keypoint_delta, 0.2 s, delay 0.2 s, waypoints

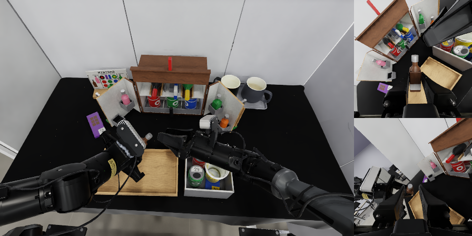R -26 423 239, -91 7 42, 36 64 68, 34. L -111 458 223, 31 68 66, 64 37 -68, 26. Camera 638, 0 82 57, 100 0 0

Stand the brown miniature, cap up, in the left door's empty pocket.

R495508490495498486493507491 L501500499495497505503501496
